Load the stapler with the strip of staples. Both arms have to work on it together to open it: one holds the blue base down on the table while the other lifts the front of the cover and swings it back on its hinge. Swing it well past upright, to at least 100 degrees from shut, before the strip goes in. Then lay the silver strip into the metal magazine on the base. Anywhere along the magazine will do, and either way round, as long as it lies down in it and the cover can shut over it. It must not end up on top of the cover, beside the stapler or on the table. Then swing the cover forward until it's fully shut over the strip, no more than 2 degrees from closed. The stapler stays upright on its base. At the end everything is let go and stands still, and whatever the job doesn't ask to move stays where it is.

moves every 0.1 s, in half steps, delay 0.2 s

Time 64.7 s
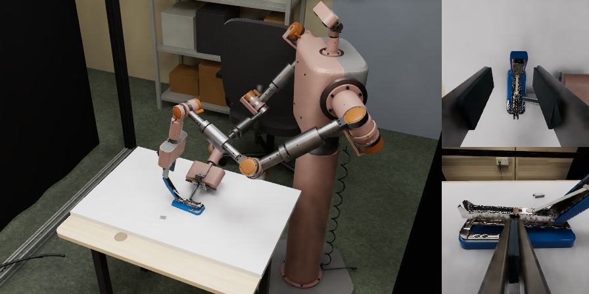C534 R469813622456534417411499546000e548782752 L448782625480597510544500590039e523734569

L503494492
hold
hold
L493516493502496502500e505508492
L474558475503488506500e514526475
L457606450505480511500e526544458
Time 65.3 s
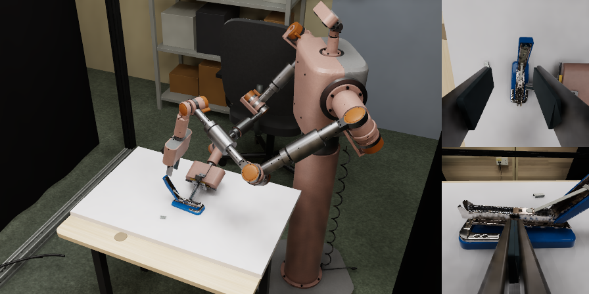C534 R469813622456534417411499546000e548782752 L451777621478597510542500591039e525736563

L451638425505476513500e537554447
L460644416503478512500e542554444
L475624423503484510500e539544451
L489582447501490506500e527530466
L498536476e511512487
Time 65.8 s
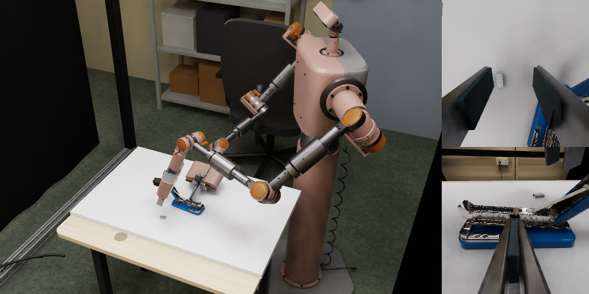C534 R469813622456534417411499546000e548782752 L441803609467594510526499596039e531746553

L500508496
hold
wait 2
L498500500500502500495
L500502500500502500495
L500504502500500500494
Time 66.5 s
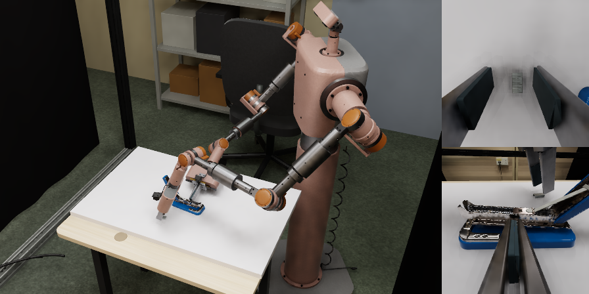C534 R469813622456534417411499546000e548782752 L440814601465593508522499598038e535750549

L500506502500500500494e508520517
L500506502500502500494e510524517
L502506504500502500495
L500504504
L500504502
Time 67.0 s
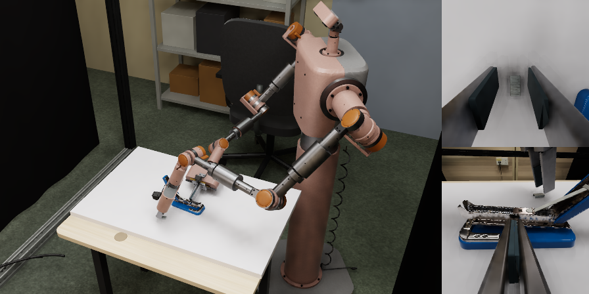C534 R469813622456534417411499546000e548782752 L440814602464593509523499597028e536752551

L500506502
L500506502
L500506502
L500504500e505512509
L500506500e507512509
